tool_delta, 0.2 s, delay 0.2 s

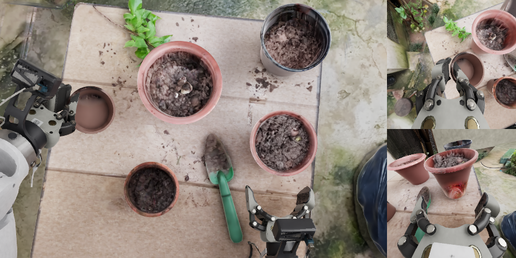R 183 826 2, -1 11 99, 99 14 -1, 119. L -215 735 162, 35 64 69, 89 0 -46, 4. Camera 891, 1 99 14, 100 -1 0

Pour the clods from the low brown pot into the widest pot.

R500500500500500500501 L447487492495503484496
